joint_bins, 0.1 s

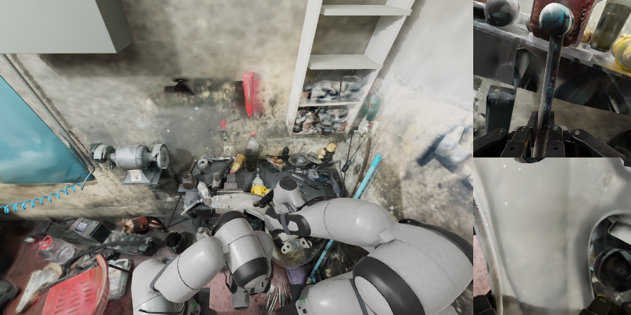R joints 12 -12 10 -161 5 147 -23, 335 -170 125, -3 -1 -100, 64 -77 -2, 85. L joints -65 52 -6 -140 109 96 150, 333 54 -52, 97 6 -24, 14 -94 30, 16. Camera -57 32 1088, 67 0 -74, -3 -100 -2

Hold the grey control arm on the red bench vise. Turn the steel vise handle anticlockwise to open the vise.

128 129 128 129 128 126 128 237 127 123 126 125 127 123 99 0
